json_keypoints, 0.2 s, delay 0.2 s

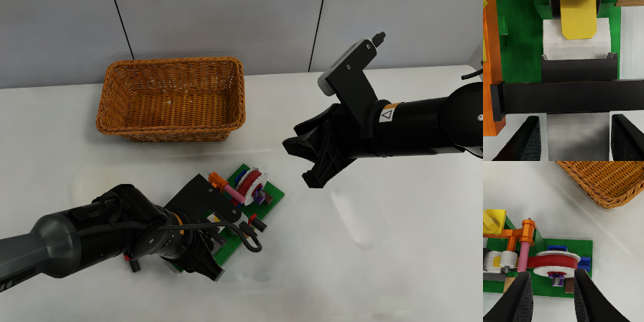R 288 -87 255, 42 62 -66, 78 -62 -8, 24. L 213 77 82, 20 -19 -96, -71 -71 -1, 41. Camera -1 15 684, 52 -4 -85, -9 -100 0
{"right": {"points": [237.2, -161.1, 334.1, 270.8, -73.2, 256.3, 305.4, -100.8, 252.8]}, "left": {"points": [189.3, 98.9, 197.9, 191.3, 55.0, 82.2, 234.2, 98.0, 82.6]}}

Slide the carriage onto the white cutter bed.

{"right": {"points": [237.3, -161.1, 334.0, 271.1, -73.5, 256.2, 305.2, -100.6, 252.7]}, "left": {"points": [182.4, 117.0, 235.9, 190.0, 74.3, 120.0, 225.3, 123.2, 120.0]}}
